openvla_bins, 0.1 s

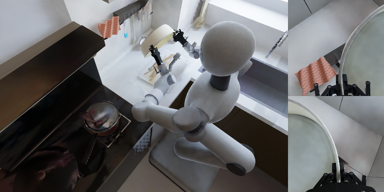R 218 -467 1268, -71 -53 -46, 65 -74 -15, 6. L 56 -330 1167, -43 -90 -3, 48 -26 84, 4. Camera 1105, 0 -54 -84

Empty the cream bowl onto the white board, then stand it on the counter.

128 128 128 128 128 128 0 127 127 128 128 128 127 0
